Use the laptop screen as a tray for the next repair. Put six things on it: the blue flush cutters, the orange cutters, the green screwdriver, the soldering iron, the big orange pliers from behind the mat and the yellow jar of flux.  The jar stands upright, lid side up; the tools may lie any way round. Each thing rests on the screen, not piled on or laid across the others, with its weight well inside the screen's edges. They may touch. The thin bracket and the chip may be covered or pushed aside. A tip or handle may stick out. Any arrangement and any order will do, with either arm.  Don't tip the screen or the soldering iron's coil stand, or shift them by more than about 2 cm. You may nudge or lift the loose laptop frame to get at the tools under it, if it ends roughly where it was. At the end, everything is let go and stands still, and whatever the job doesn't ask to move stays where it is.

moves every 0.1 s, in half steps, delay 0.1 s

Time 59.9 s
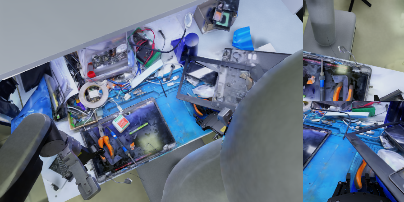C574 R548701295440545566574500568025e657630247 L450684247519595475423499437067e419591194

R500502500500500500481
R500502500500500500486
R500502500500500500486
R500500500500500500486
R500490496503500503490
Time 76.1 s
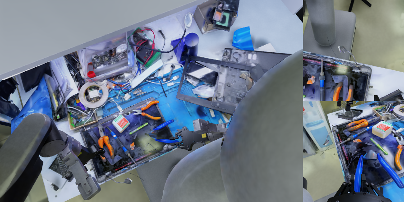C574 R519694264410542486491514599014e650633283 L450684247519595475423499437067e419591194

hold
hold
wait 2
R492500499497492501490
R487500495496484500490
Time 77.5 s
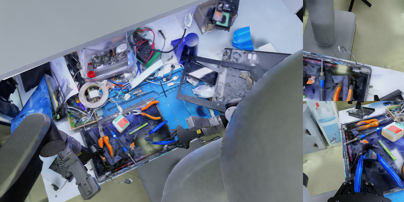C574 R516696264414542472476516596014e646636287 L450684247519595475423499437067e419591194

R498508499
R497504501
R498504499
R498506499
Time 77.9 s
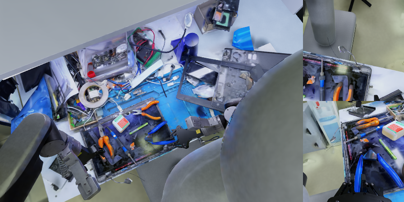C574 R515697264414542471475516596014e645637287 L450684247519595475423499437067e419591194

R500508500
R501506498
R499508497
R499508497
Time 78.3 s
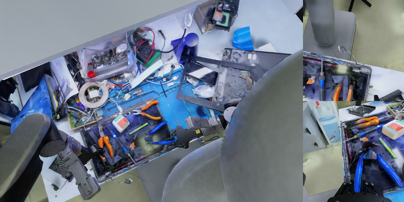C574 R516698264414542471475516596014e645638287 L450684247519595475423499437067e419591194

R499508497
R501506498
R501506498
R501508498
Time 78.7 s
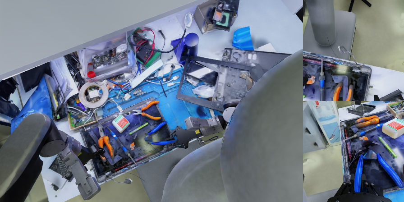C574 R515700264414542471475515596014e645638287 L450684247519595475423499437067e419591194

R499506497498498499514
R501504496498498499514
R500502500500500500512
hold
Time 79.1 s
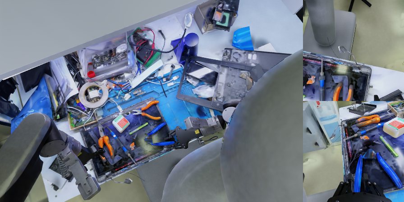C574 R515700263414542470475516595026e644639287 L450684247519595475423499437067e419591194

hold
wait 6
R499490502
R499478504
R500472506
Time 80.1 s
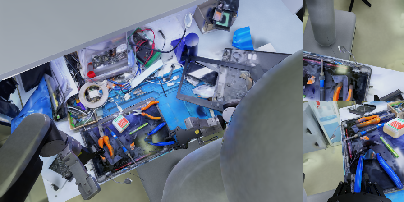C574 R515699263414542470475516595027e644638287 L450684247519595475423499437067e419591194

R499470508
R500474506500500500507
R500476506502500501507
R500478504502500501520
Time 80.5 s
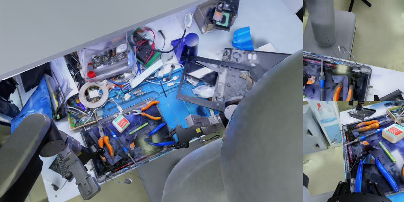C574 R515694264414542470475516595031e646636288 L450684247519595475423499437067e419591194

R499478504502500501517
R499480504500500500526
R499480504500500500517
R501478503500500500516
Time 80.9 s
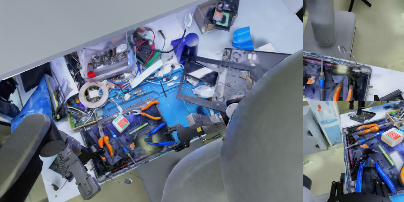C574 R515690264414542470475516595058e646635288 L450684247519595475423499437067e419591194

R501474503501500498508
R501482503
R499492504
hold
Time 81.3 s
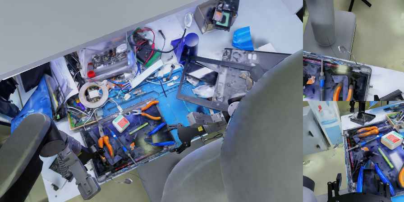C574 R515687264414542470475516595069e647633289 L450684247519595475423499437067e419591194

hold
hold
hold
hold
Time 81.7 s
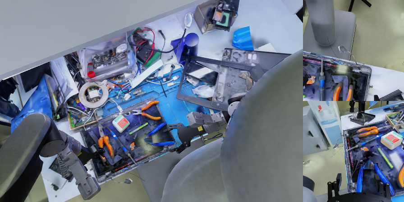C574 R515687264414542470475516595069e647633289 L450684247519595475423499437067e419591194

hold
hold
hold
hold
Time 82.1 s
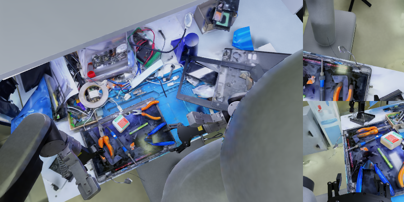C574 R515687265414542470475516595069e647633289 L450684247519595475423499437067e419591194

hold
hold
hold
hold
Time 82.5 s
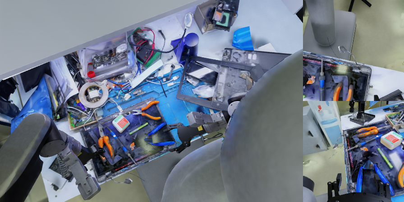C574 R515687265414542470475516595069e647633289 L450684247519595475423499437067e419591194

done
